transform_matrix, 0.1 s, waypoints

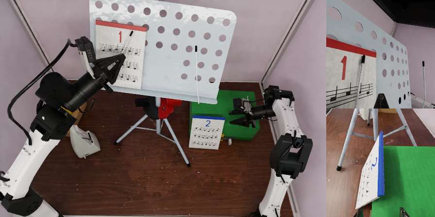R 417 -314 181, 5 85 -52, 100 -5 3, 41. L 351 101 610, 62 -73 27, -78 -56 29, 0. Camera -123 -12 1113, 53 0 -85, 1 -100 1
right matrix: 0.001 0.999 0.052 0.417 0.522 -0.045 0.852 -0.314 0.853 0.026 -0.521 0.181; gripper: 0.041
left matrix: 0.064 -0.778 0.625 0.351 0.390 -0.557 -0.733 0.101 0.919 0.290 0.268 0.610; gripper: 0.000

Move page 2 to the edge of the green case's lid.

right matrix: 0.056 0.998 0.030 0.409 0.501 -0.054 0.864 -0.306 0.864 -0.034 -0.503 0.176; gripper: 0.042
left matrix: 0.047 -0.625 0.779 0.300 0.275 -0.742 -0.611 0.123 0.960 0.244 0.137 0.559
